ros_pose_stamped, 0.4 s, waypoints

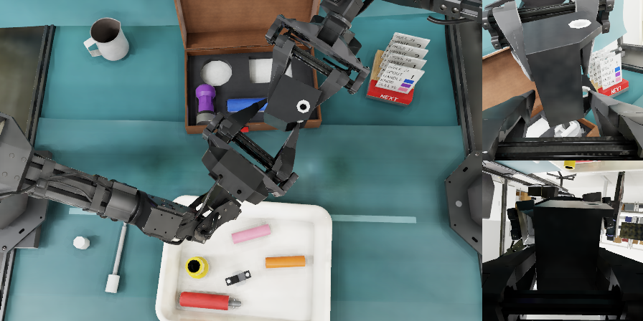R 106 -62 226, -75 52 -40, -53 -84 -11, 43. L 99 -52 193, 80 -60 4, -58 -78 -23, 55. Camera -159 -11 792, 30 3 -95, 2 -100 -2
right_pose: {position: {x: 0.1059, y: -0.0618, z: 0.2260}, orientation: {x: -0.812, y: 0.204, z: 0.511, w: 0.194}}
right_gripper: {position: 0.0430}
left_pose: {position: {x: 0.0985, y: -0.0520, z: 0.1931}, orientation: {x: 0.629, y: -0.294, z: 0.705, w: 0.147}}
left_gripper: {position: 0.0547}

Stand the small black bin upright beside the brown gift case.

right_pose: {position: {x: 0.1064, y: -0.0615, z: 0.2252}, orientation: {x: -0.811, y: 0.206, z: 0.511, w: 0.197}}
right_gripper: {position: 0.0000}
left_pose: {position: {x: 0.1006, y: -0.0532, z: 0.1968}, orientation: {x: 0.630, y: -0.289, z: 0.705, w: 0.151}}
left_gripper: {position: 0.0000}
